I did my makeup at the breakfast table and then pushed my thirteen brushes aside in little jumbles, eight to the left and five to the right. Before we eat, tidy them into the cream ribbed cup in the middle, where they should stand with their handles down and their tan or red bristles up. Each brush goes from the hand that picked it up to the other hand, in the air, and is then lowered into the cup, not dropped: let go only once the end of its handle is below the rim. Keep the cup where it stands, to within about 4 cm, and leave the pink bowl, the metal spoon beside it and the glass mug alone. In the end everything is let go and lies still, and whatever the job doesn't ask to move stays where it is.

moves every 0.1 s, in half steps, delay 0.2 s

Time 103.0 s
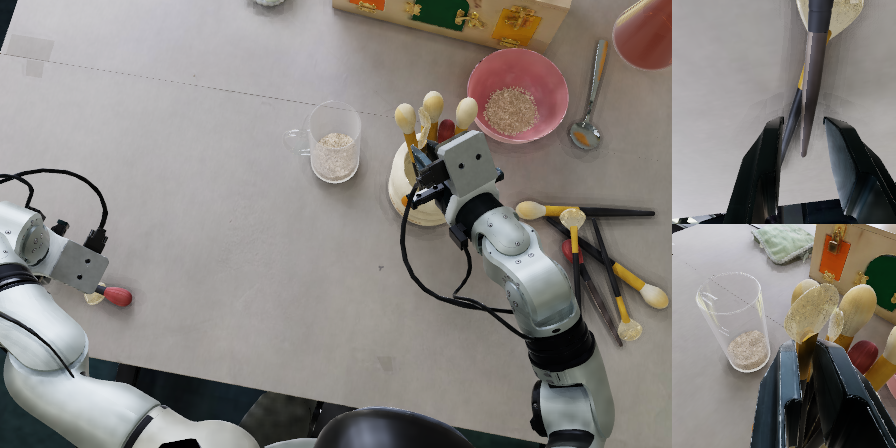C575 R519692325455538581587500549010e559685251 L405724297489599498466494406026e432663264

R501510498 L499502498500500500475
R501508498 L504502499500500500488
R499508496 L502502501500500500494
R499508496 L504500501499500498494
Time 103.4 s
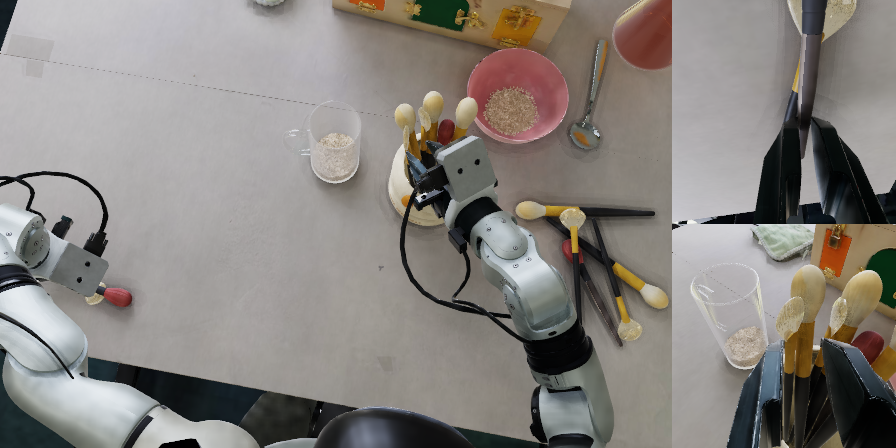C575 R519693325455538581587500549021e559686250 L404724296489599498466494406008e432663264

R501506498 L500496500500500500494
R499504498 L502478501
L502462501
L498466501
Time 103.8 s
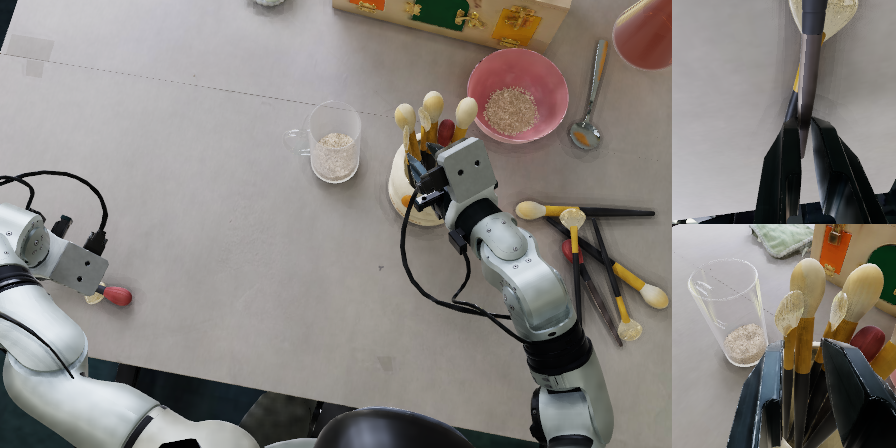C575 R520694324455539581587500549021e559686249 L405723296489599497465494407008e431662263

L505472505
L504472505
L501468504
L503472503
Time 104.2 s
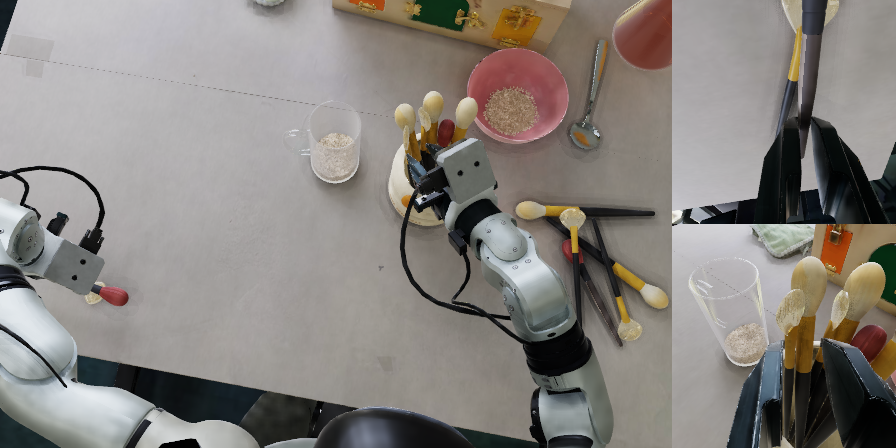C575 R520695324455539581587500549021e559686249 L405717296488599497465493406008e430659262

L503476503
L504478505
L501482504
L501482504
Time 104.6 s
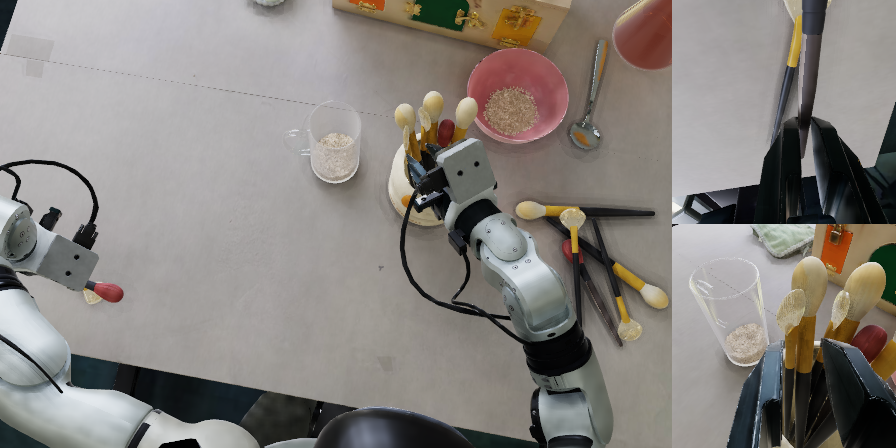C575 R520695324455539581587500549021e559686249 L405714296488599497466493406008e430657261

L501482502
L501484502
L503490503
L504494505
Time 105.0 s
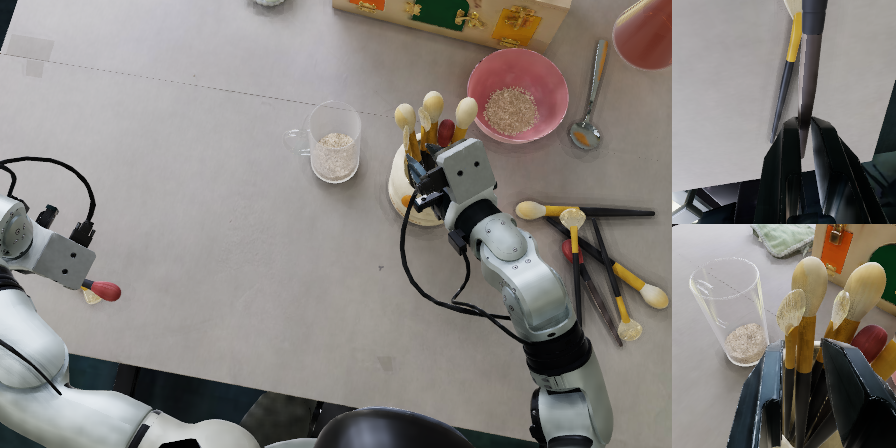C575 R520695324455539581587500549021e559686249 L404712296488599497466493406008e430656261

L501494504
L501494504
L501496504
L502496501
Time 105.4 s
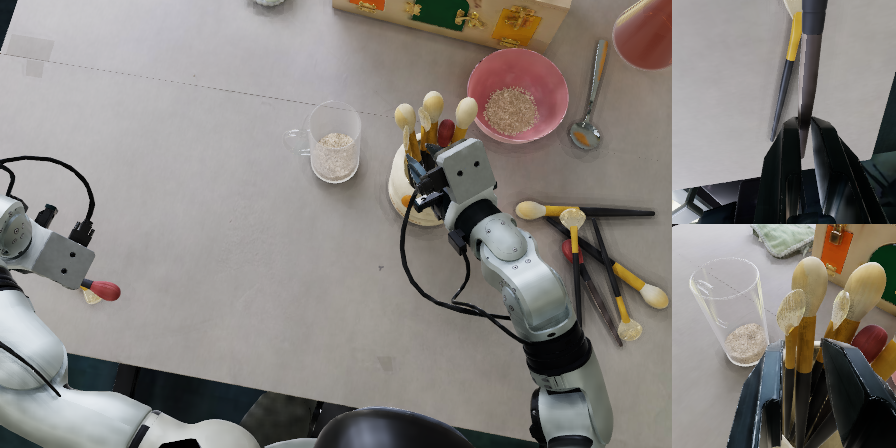C575 R520695324455539581587500549021e559686249 L405711296488599497465493406008e430656261

L501498502
hold
hold
hold
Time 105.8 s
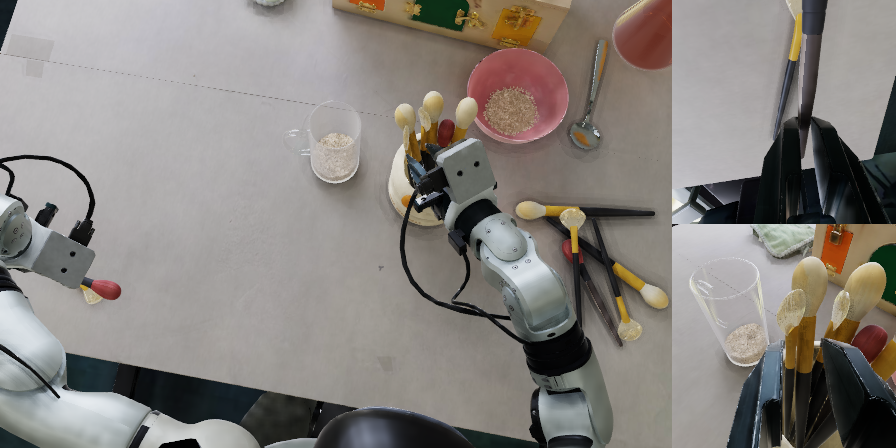C575 R520695324455539581587500549021e559686249 L405711296489599498465494406008e430655261

hold
R506492490 L518504505498500494494
R510486483 L536506509499502488494
R515478471 L563506518500502479494
R515476465 L579504522499500475494
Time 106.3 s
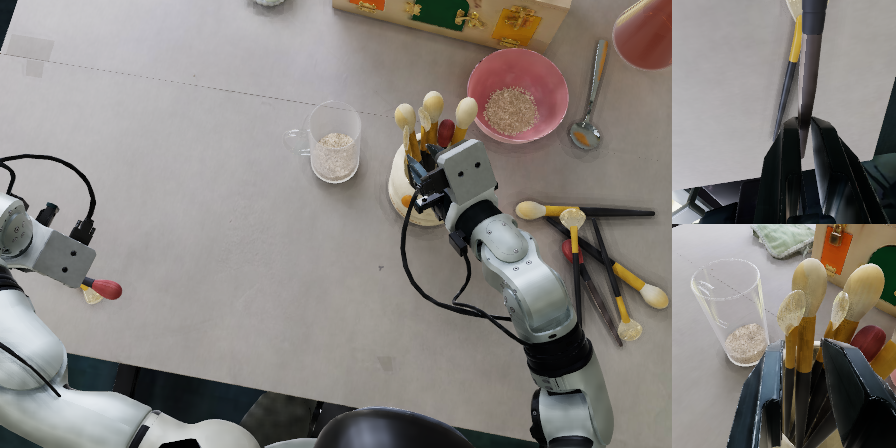C575 R520693323455538581587499549021e560687248 L407711297491600497465494407007e430656261

R518474460501500502500 L587502524498500471494
R511482474 L561500516499500480494
R501488475506498507500 L561496516499500480494
R493494473510498512500 L569494518498498478494
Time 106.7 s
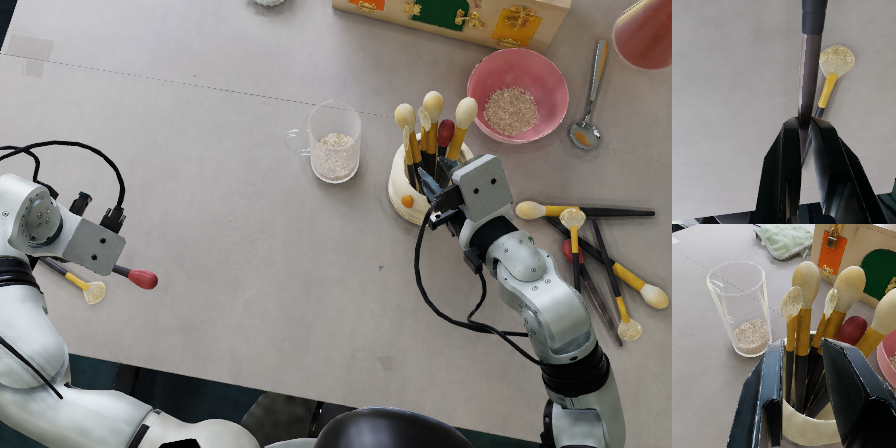C575 R523689317455537581587500549021e562688245 L419712300505600496463498407008e430656262

R491494467514496515500 L587492522499498473494
R492488477513498511500 L564494515499498480494
R487490477514498513514 L566490515499498480494
R483496469517498516513 L575488517498498478494
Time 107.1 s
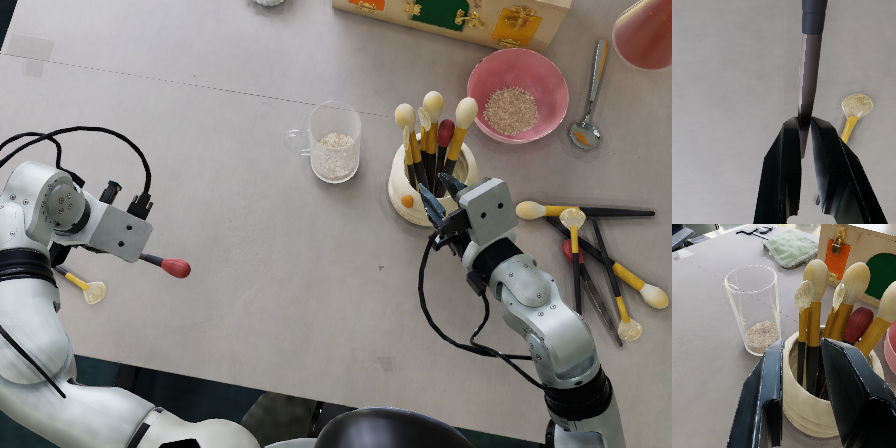C575 R522689312451529582587503550021e563692239 L430712302517598494464500407008e431657263

R479500462520496521507 L590484519497498474494
R480496472516494514500 L566488513499500480494
R477492471516494514500 L568486512499500480494
R477496463517496518500 L576484512498500478494
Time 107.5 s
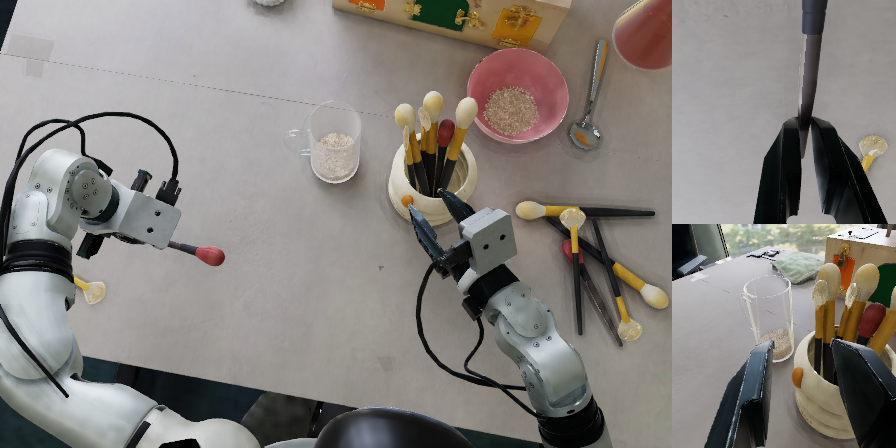C575 R520689307448516584586507551034e562696231 L441710305528596492466502406008e432657265

R475500453518496522500 L591480514496498472494
R478494467515496517500 L567484510498498478494
R478490467515494517500 L567482509499498480494
R477494461515492519500 L577478508498500478494
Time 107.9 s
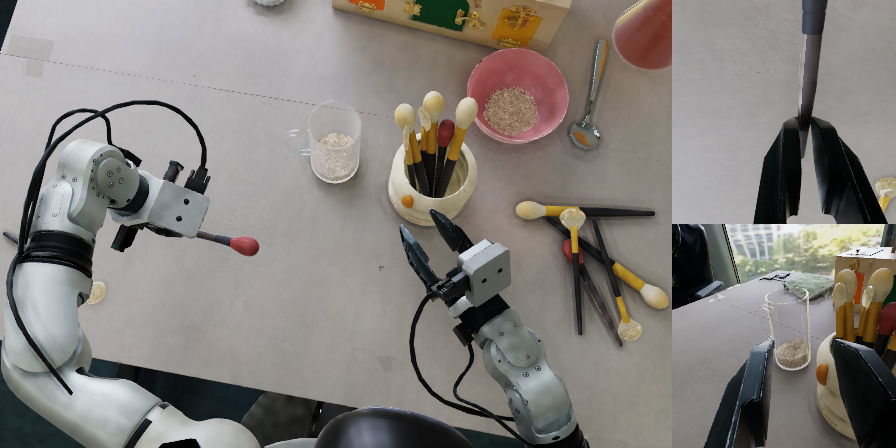C575 R517689301447503585584512553034e559699222 L453709306539591490468503405007e433658267

R475496453518492522500 L593474507496502472494
R480494466515494517500 L569478508498500478494
R482496472512494513500 L568478506498500478494
R482496472511494516500 L578476503499502475494
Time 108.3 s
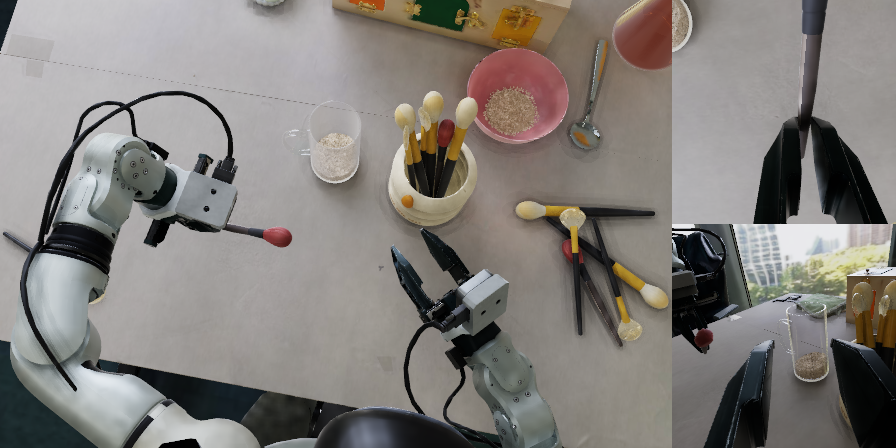C575 R514687295445487582581515557034e556701215 L465706307550585487469503405007e435659269

R481498468511492518500 L594472501498504471494e515498517
R483498476508494512500 L569476502499502480494e512494513
R487500485504496507500 L567478494497504480494
R489504491499496504500 L575482487494504477494
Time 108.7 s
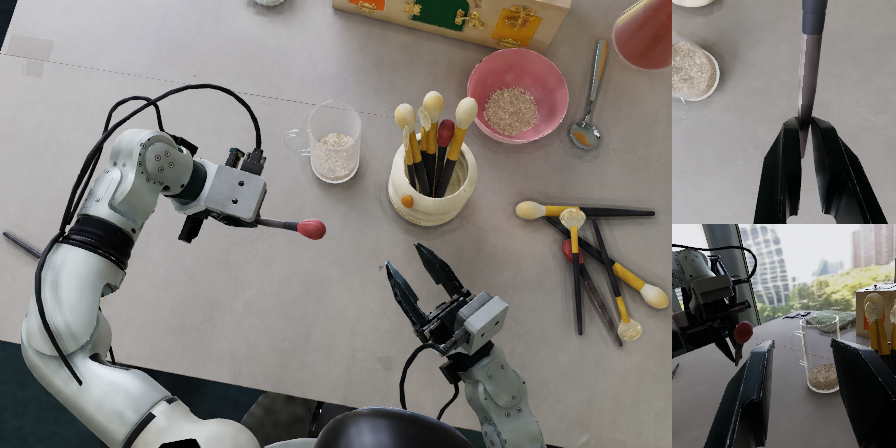C575 R513686291444478580579517559034e554701212 L476703307560579486469506405007e437660271

R489506491499496504500 L589474486494506472494
R490508492497496505500 L568476492498504478494
R492508492 L559476490499506482494
R492508494 L556476486499508482494
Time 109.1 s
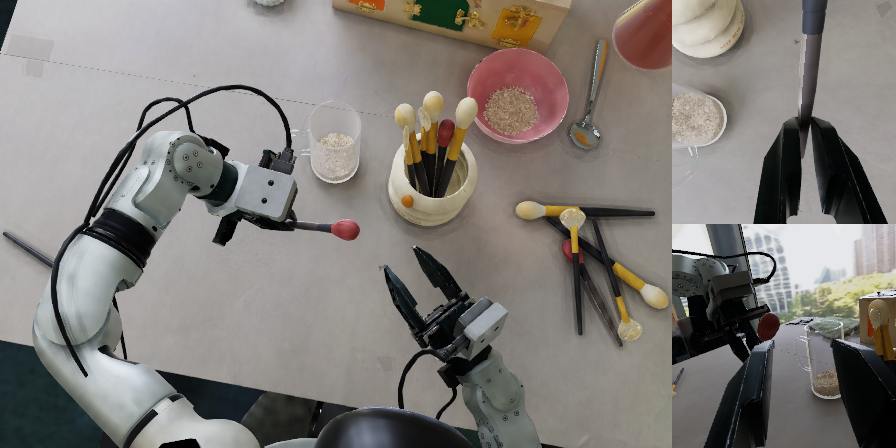C575 R513685290444475579578517560034e554702211 L486702305568571481469505405007e439661273

R492506494 L555478483499508482494
R493504496 L548478487502506483494
R495504497 L542480488500506485494
R498502499 L536482488499506488494
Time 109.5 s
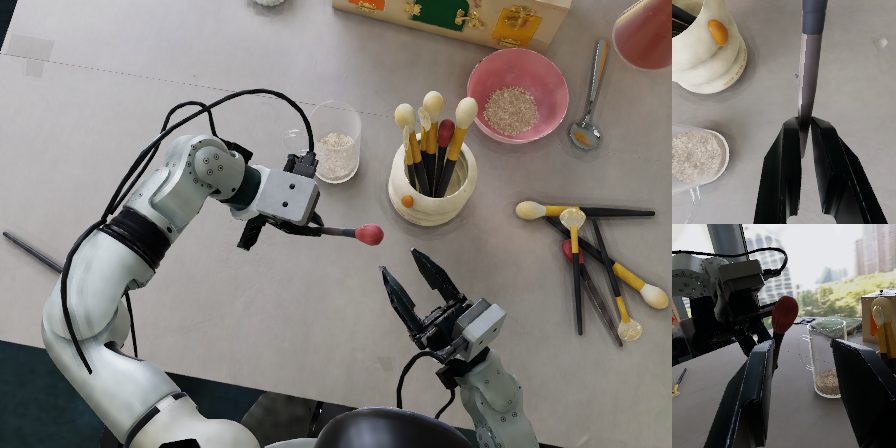C575 R512686290444476579578518561034e553702211 L494701303572566479466506406007e440662274

L531484491499506490494
L523484494502504491494
L521484494502504491494
L523484494502504491494
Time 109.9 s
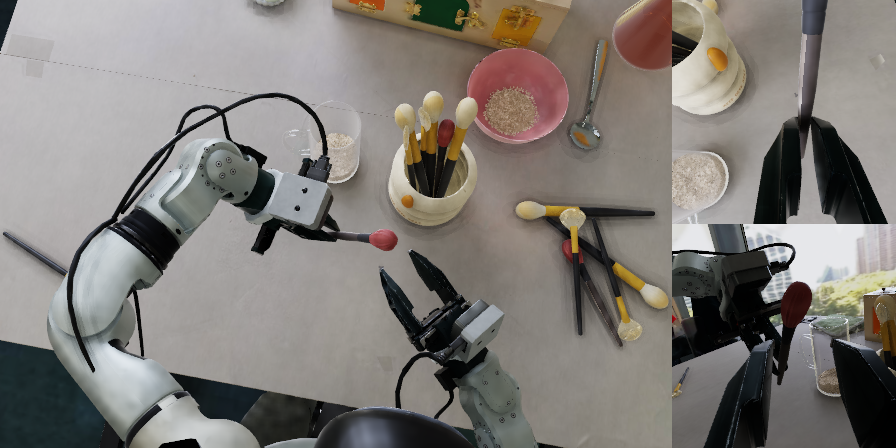C575 R512686290443476579577518561034e553702210 L497700301574563476465506407007e441663274

L525484491502504491494
L525486491502504491494
L519486493502504493494
L513486496500504494494
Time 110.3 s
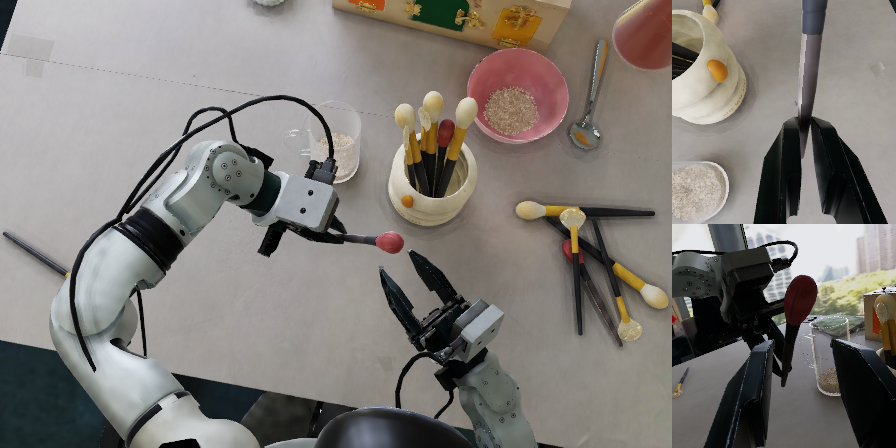C575 R512686290443476579577519561034e553702210 L499700300575561475464507407007e441663275

L512488497500504494494
L512488499501502496494
L512488499503502495494
L510490497
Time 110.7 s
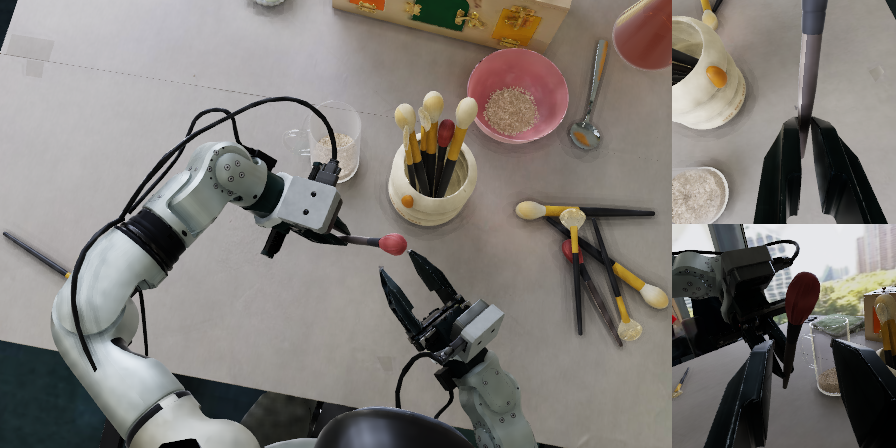C575 R512686290444476579577519561034e553702210 L500699300576560475464507407007e442663275

L506492500
L504494501
L502496499
hold
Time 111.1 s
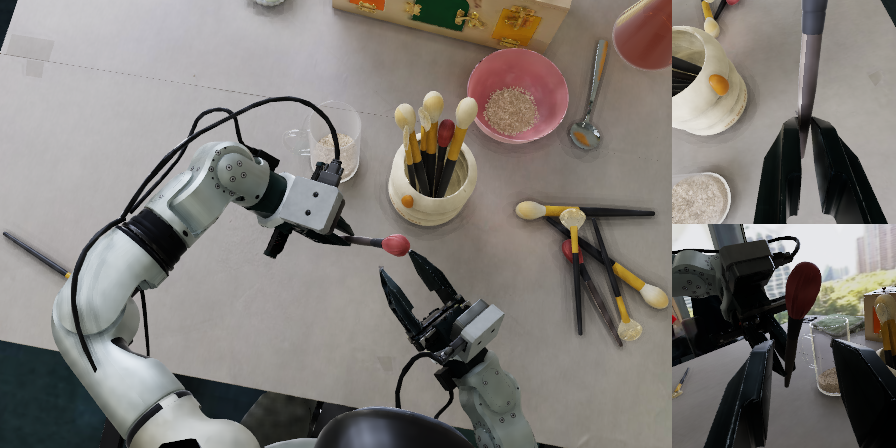C575 R512686290444476579577519561034e553702210 L501698300576560474463508407007e442663275

hold
hold
hold
R498500501499500498500
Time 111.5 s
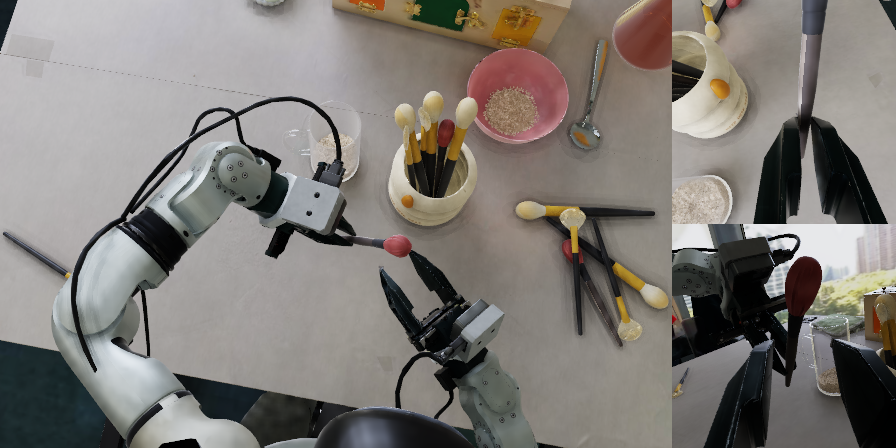C575 R512686290444476579577519561034e553702211 L501698300576559474463508408007e442663275

R497500503
R489496513498500494500
R482492524497500490500
R479492529500498492500
R480494526
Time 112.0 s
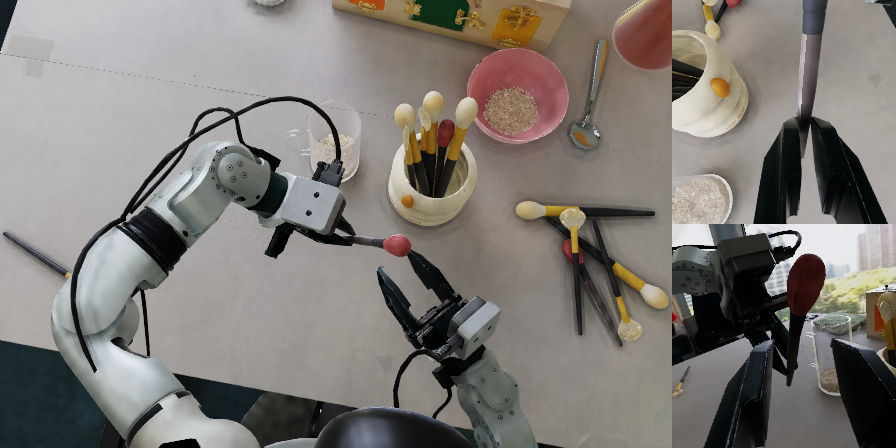C575 R509685292442478579577518561034e553702213 L501698300576559475463508407007e442663275

R486498523
R488500518
R495502512
R498502507
